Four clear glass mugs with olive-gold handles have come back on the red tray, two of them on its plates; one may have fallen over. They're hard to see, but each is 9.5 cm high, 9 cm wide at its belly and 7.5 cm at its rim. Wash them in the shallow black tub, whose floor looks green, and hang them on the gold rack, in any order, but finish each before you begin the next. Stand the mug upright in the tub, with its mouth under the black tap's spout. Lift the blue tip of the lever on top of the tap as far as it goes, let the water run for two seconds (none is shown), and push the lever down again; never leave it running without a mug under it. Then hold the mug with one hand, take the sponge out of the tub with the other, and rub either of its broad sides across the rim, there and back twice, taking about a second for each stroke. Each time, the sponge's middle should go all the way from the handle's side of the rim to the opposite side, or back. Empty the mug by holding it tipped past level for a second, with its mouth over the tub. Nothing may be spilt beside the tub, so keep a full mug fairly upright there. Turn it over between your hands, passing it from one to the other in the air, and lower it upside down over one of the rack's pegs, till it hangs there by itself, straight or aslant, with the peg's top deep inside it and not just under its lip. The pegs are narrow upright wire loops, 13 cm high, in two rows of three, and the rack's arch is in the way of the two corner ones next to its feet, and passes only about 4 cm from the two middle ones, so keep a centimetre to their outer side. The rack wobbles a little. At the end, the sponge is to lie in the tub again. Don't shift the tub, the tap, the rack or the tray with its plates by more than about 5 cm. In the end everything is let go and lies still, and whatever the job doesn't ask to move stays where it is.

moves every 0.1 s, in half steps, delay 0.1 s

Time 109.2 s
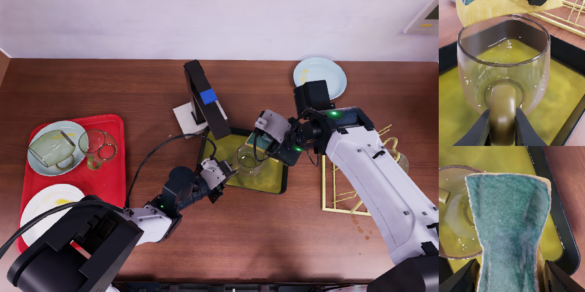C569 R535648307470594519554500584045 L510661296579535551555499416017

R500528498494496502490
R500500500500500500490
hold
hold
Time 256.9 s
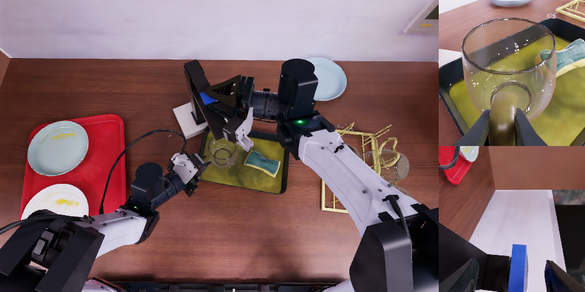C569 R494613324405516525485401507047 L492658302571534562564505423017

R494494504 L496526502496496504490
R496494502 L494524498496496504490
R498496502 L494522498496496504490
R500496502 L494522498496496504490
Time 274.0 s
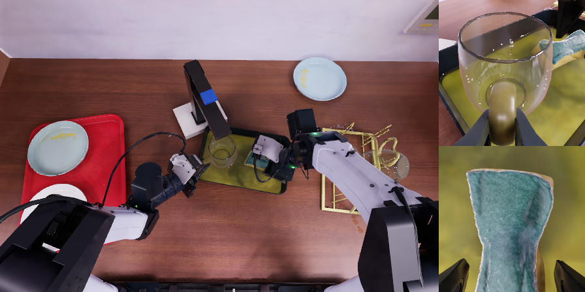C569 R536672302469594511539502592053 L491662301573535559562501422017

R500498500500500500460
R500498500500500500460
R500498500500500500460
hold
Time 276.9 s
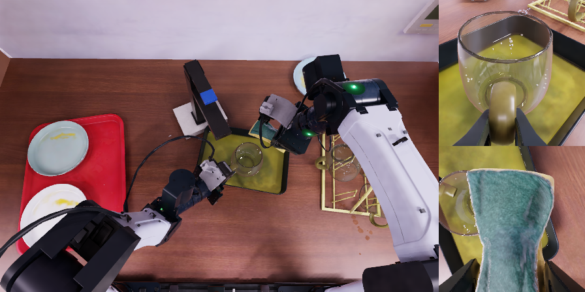C569 R536636309471595515550502586045 L509662295576537554558500419017

R504528500 L519498515504498496490
R504524500 L519500513504498496490
R504520500 L517500511
R504518502 L517500509
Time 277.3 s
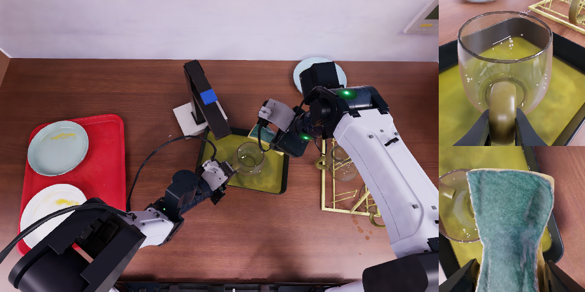C569 R536641309471595515550502586045 L510662296575536555559500419017

R504518502 L515500509
R504516502 L515500509
R504512502 L515498509
R504508502 L515498509
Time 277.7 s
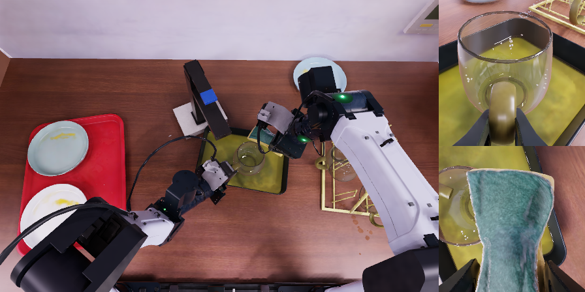C569 R536643309471595515550502586045 L511662296575536555559500419017

R504504502 L512498505
R504504502 L508498503
R504504502 L504498502
R502502504
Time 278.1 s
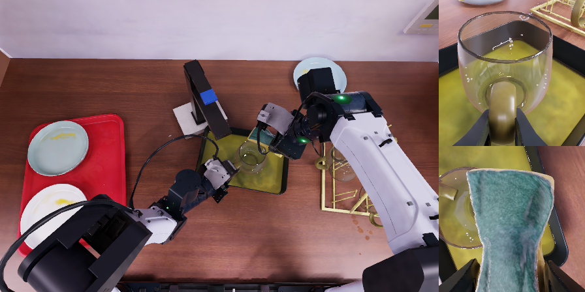C569 R536644309471595515550502586045 L512662297575535556560500420017

R502500502
R502500502
hold
R504506502500498502490
R506512502502494502490
R506512500500494502490
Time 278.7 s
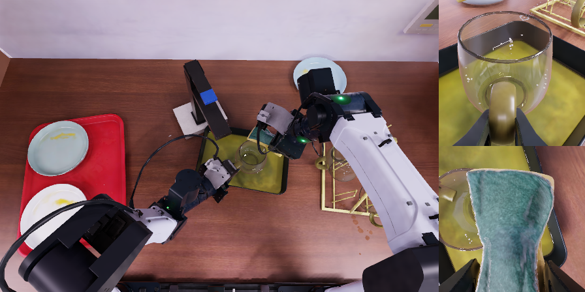C569 R536644309471594515550501586045 L512662297575535556560500420017

R504514498500494502490
R502514500500494502490
R500512498
R500514500
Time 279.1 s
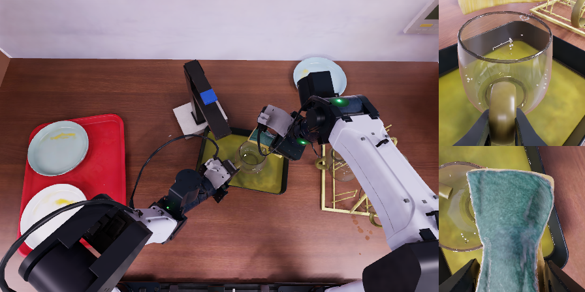C569 R537647309471595515549501587045 L512662297575535556560500420017

R500514500
R500514500
R502514498
R500516498
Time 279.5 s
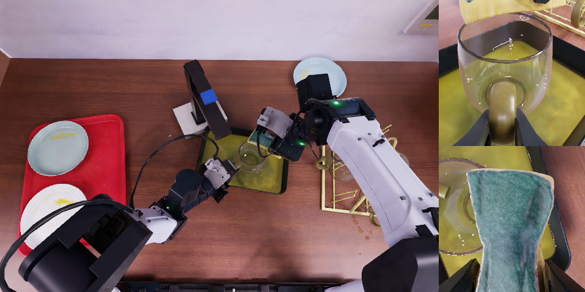C569 R537649309471594515549501587045 L512662297575535556560500420017

R502516498
R500500500500500500490
R500500500
hold
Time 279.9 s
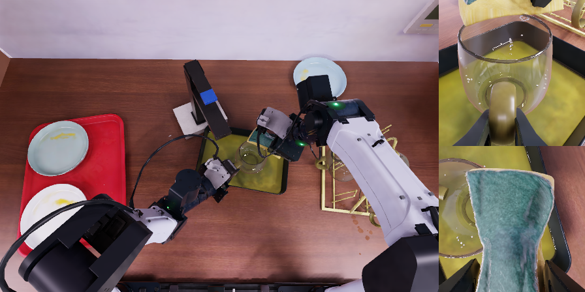C569 R537649310470594516549501587045 L512662297575535556560499420017

hold
R496504498
R494510494500496500490
R479510477
R465508458
R448506437
R429504418492496503490
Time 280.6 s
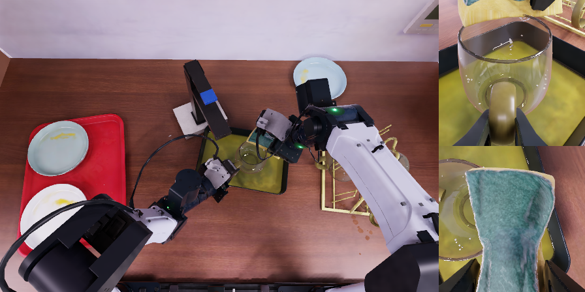C569 R536649309471594520549496587045 L512662297575535556560500420017

R427508416488496505490
R429510416488498505490
R435506418490502503490
R450506431490500503490
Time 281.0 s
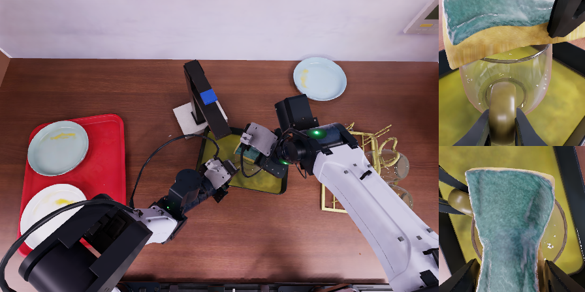C569 R526649299471594520548496588045 L512662297575535556559501419017

R467506450490500503490
R484506469492502503490
R492502476494502502490
R495502482
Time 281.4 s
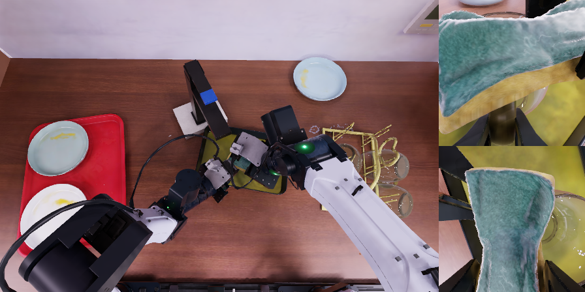C569 R521649294471594518548499588045 L512662297575535556559501419017

R516500505
R538500526
R534500526
R549500545
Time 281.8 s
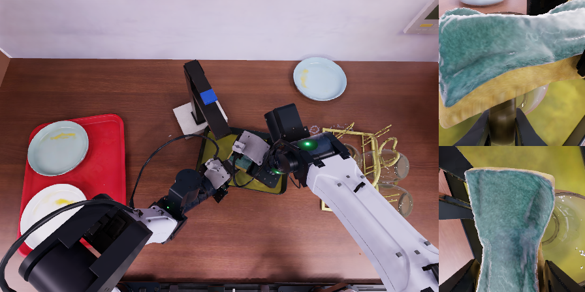C569 R522649295467593515548503588045 L512662297575535556560500420017

R566500558501498492490
R574502563503500490490
R572502562503496490490
R574502561501496492490
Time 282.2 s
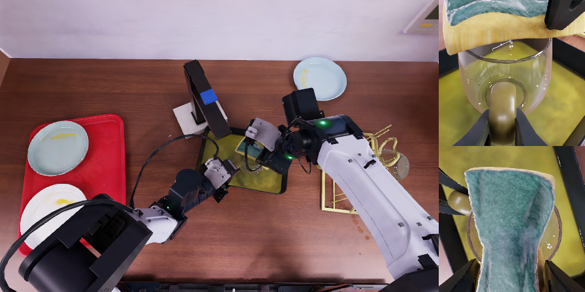C569 R529649303466593515549504587045 L512662297575535556560499420017

R559502548501496492490
R538502530504496494490
R523500517502494494490
R515498509502496494490
